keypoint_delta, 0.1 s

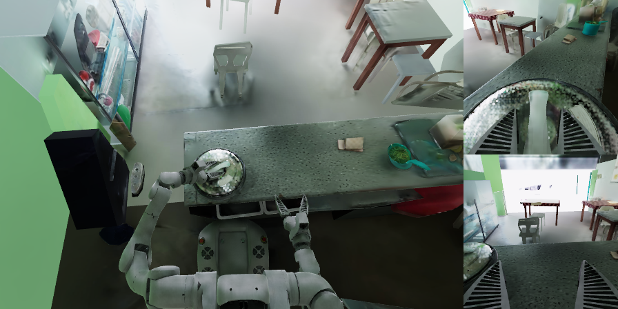R 285 1117 321, -3 36 93, 100 0 3, 119. L -57 1234 513, 69 57 45, 55 0 -84, 65. Camera 1450, 1 90 43, 100 -1 0

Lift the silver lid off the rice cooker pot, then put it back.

L500498500502501495497501503
